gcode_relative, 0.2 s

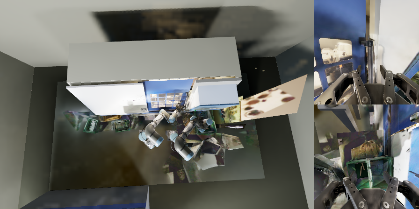R 211 -606 413, 0 0 -100, 100 1 0, 87. L 461 -330 572, 76 -58 -27, -54 -81 22, 63. Camera 162 34 2226, 16 0 -99, 2 -100 0

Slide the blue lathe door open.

T1 G91 G1 X-1.2 Y-9.5 Z-5.4 A0.6 B0.4 C1.8 S87.3
T2 G91 G1 X22.0 Y-19.7 Z-7.5 A0.0 B0.0 C0.0 S63.6
